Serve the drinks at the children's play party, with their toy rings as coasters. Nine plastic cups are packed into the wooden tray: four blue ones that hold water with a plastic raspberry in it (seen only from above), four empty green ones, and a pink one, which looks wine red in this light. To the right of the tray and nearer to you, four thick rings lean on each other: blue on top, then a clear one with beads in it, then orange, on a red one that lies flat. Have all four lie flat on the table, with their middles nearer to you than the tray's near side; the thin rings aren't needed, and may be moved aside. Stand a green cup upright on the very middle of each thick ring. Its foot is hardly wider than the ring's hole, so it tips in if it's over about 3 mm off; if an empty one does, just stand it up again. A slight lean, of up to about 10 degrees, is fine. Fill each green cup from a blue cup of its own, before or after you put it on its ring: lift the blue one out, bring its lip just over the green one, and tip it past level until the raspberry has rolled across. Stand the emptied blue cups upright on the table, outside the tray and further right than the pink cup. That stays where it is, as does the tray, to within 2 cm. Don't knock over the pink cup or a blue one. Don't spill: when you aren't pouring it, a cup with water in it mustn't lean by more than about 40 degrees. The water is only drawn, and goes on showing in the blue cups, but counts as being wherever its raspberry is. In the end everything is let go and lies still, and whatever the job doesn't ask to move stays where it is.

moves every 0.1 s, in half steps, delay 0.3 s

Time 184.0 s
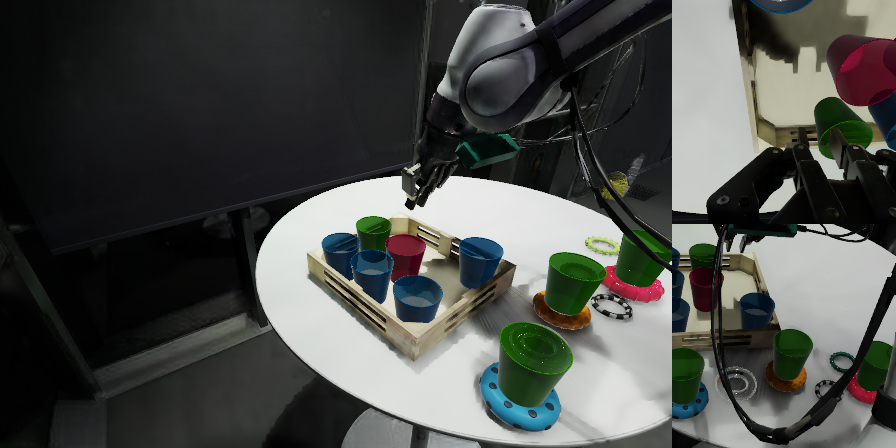C530 R537578406476595517420490440027e626472312

R463502509494496504500
R466500506494496504500
R467500504494496504500
R468500502492496503500
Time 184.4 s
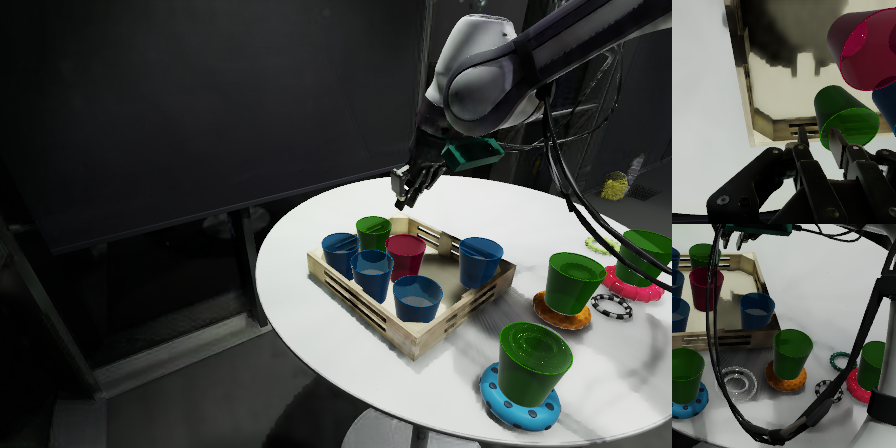C530 R533580410474595516420489441027e624477315

R471500501492496503500
R475498497492496503500
R478496494494496504500
R480494491494496504500
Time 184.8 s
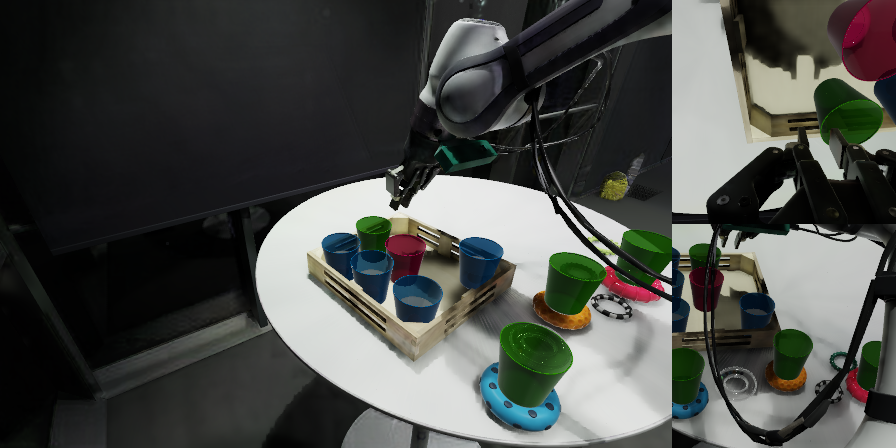C530 R531581412474595516420488441027e623480316

R481492489494496504500
R482492487494496504500
R484492488495496502500
R487494489495496502500
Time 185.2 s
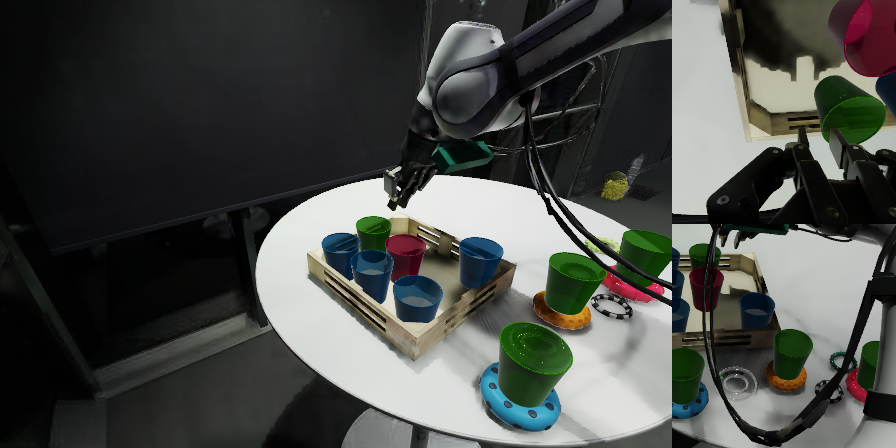C530 R531582412474595516420488441027e622481317

R490496493
R495498497
hold
hold
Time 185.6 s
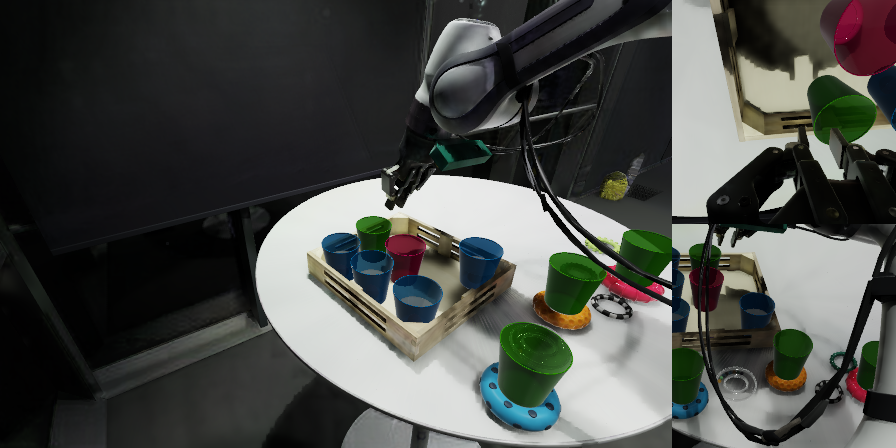C530 R529581411472595514421485440027e622482317

hold
hold
hold
hold
